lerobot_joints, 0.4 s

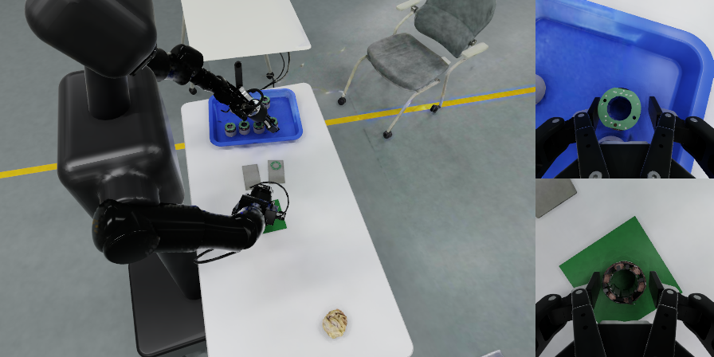R joints 56 9 -21 47 -94 21 -7, 314 9 30, 20 31 -93, 84 -55 0, 60. L joints -41 18 -7 -28 -103 10 -7, 439 400 30, 53 11 -84, 21 -98 0, 60. Camera 169 -536 1146, 14 52 -84, 97 -25 0
{"right_j1.pos": 55.7, "right_j2.pos": 9.4, "right_j3.pos": -21.1, "right_j4.pos": 47.3, "right_j5.pos": -93.9, "right_j6.pos": 21.3, "right_j7.pos": -6.9, "right_grip.pos": 68, "left_j1.pos": -40.6, "left_j2.pos": 17.6, "left_j3.pos": -7.1, "left_j4.pos": -27.7, "left_j5.pos": -103.1, "left_j6.pos": 10.5, "left_j7.pos": -6.7, "left_grip.pos": 69}

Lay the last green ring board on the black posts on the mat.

{"right_j1.pos": 59.3, "right_j2.pos": 3.9, "right_j3.pos": -18.6, "right_j4.pos": 58.7, "right_j5.pos": -91.4, "right_j6.pos": 24.1, "right_j7.pos": -12.5, "right_grip.pos": 70, "left_j1.pos": -42.5, "left_j2.pos": 28.4, "left_j3.pos": -8.5, "left_j4.pos": -48.0, "left_j5.pos": -105.2, "left_j6.pos": 12.6, "left_j7.pos": -17.2, "left_grip.pos": 69}
